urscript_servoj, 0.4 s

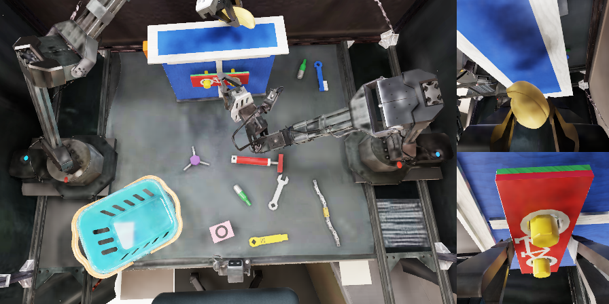R joints 0 26 22 70 -74 51, 194 19 171, 90 44 0, -1 0 -100, 50. L joints 44 29 -47 147 -85 -126, 288 -27 302, -20 -61 -77, 96 -30 -1, 30. Camera -182 14 814, 25 -1 -97, -5 -100 -1
servoj([0.0035, 0.4463, 0.3885, 1.2243, -1.2832, 0.8839]) # right
rq_move(58) # right
servoj([0.7599, 0.5039, -0.8216, 2.5649, -1.4763, -2.2045]) # left
rq_move(134) # left

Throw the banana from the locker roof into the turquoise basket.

servoj([0.0292, 0.4468, 0.3890, 1.2453, -1.3018, 0.8752]) # right
rq_move(102) # right
servoj([0.7618, 0.4942, -0.8049, 2.5633, -1.4686, -2.2022]) # left
rq_move(176) # left
